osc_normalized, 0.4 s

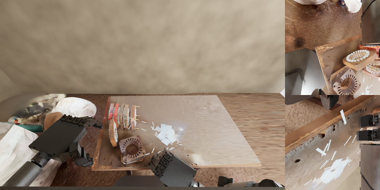R 244 -109 3, 55 7 -83, -80 -23 -55, 65, tips -106 -39 151, -136 -105 148, -116 -127 151, -52 -80 42, -34 -101 42. L 251 230 228, -8 -12 -99, 91 41 -12, 131, tips -106 20 158, -179 163 137, -155 185 137, -47 84 40, -29 104 40. Base. Camera 33 -1 758, 72 0 -70, 0 -100 1

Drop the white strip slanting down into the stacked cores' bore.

[0.021, -0.001, -0.005, 0.004, 0.001, 0.002, 0.29, 0.000, 0.000, 0.000, 0.010, 0.012, -0.014, 0.021, 0.021, -0.001, 0.000, 0.000, 0.000, 0.000, 0.000, 0.000, 0.000, 0.000, 0.000, 0.000, 0.000, 0.000, -0.55, 0.000, 0.000, 0.000, 0.000, 0.000, 0.000, 0.000, 0.000, 0.000, 0.000, 0.000, 0.000, 0.000, 0.000, 0.000, 0.000, 0.000, 0.000]
